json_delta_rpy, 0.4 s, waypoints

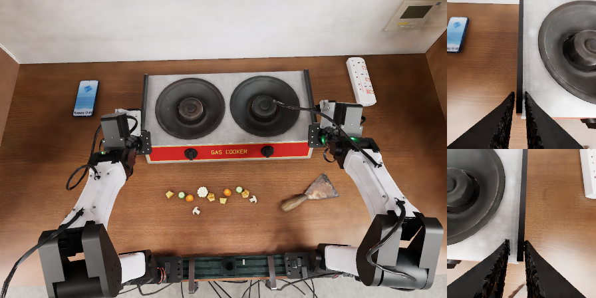R 384 -268 121, 58 5 -81, 3 -100 -4, 20. L 386 273 118, 62 0 -79, -1 -100 0, 19. Camera 31 23 899, 36 -1 -93, -3 -100 -1

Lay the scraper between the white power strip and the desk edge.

{"right": {"position": {"x": 1.1, "y": -3.3, "z": 0.9}, "rotation": {"roll": -1.0, "pitch": -0.1, "yaw": -0.6}, "grip": 0.40}, "left": {"grip": 0.40}}
